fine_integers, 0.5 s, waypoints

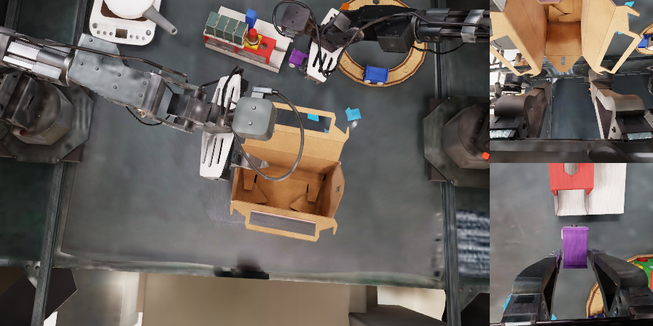R 157 -100 60, 11 32 -94, 95 -33 0, 32. L -98 -10 279, -10 -71 -69, 99 -14 0, 49. Camera -259 20 928, 20 0 -98, 6 -100 1
15658,-9956,5980,-23712,-16889,-4072,3179,-9786,-986,27934,18848,16362,-7979,4916

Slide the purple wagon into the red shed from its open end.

15774,-8948,4844,-23581,-16967,-4189,1966,-9786,-986,27931,18832,16375,-7987,4981
